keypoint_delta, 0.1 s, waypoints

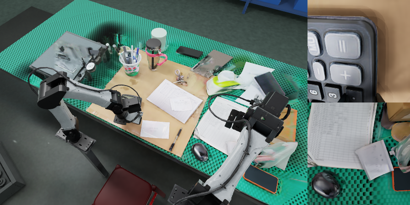R 337 650 329, 23 88 42, 88 0 -48, 98. L -157 924 527, 1 95 31, -23 30 -93, 21. Camera 958, 0 83 56, 100 0 0

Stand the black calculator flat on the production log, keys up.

R500500500 L506475500513496516507501495
